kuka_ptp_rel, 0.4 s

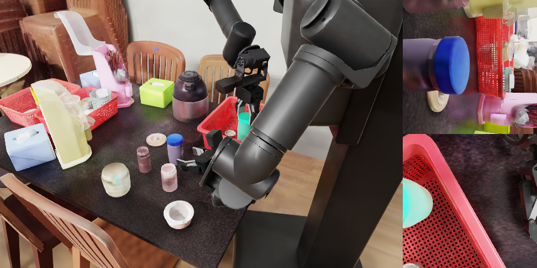R joints 82 -141 -42 -148 -133 10 -64, 134 -117 167, 1 1 -100, 64 -77 0, 59. L joints 143 153 63 -77 42 -40 54, 334 -15 51, 84 -49 -22, -50 -87 0, 79. Camera 169 759 700, 12 -81 -57, -99 -14 0

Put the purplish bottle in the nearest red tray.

R: PTP_REL {A1 4.91, A2 -2.27, A3 2.01, A4 5.25, A5 4.80, A6 -1.14, A7 2.08}
R: GRIP(47.5)
L: PTP_REL {A1 -0.03, A2 3.92, A3 1.91, A4 6.07, A5 4.09, A6 -0.24, A7 -4.56}
L: GRIP(79.8)
